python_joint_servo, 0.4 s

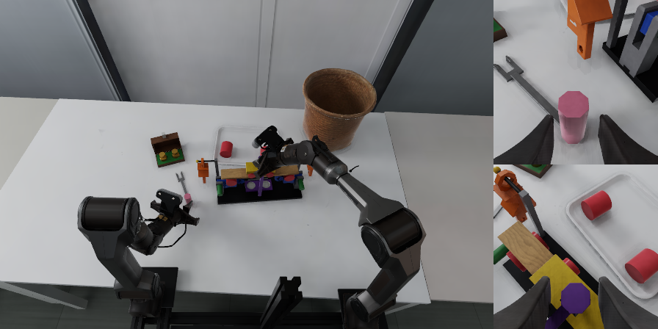R joints 34 100 -80 27 38 -39, 382 -1 196, 39 53 -75, 80 -59 0, 39. L joints 1 97 -5 23 -58 -7, 288 242 52, 81 -27 -52, -32 -95 0, 37. Camera -141 24 937, 56 2 -83, 6 -100 2
right.servo_j([0.595, 1.742, -1.390, 0.465, 0.657, -0.683])
right.gripper.move(0.039)
left.servo_j([0.022, 1.697, -0.084, 0.408, -1.010, -0.115])
left.gripper.move(0.037)

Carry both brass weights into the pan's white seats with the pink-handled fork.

left.servo_j([-0.019, 1.759, -0.132, 0.349, -1.040, -0.101])
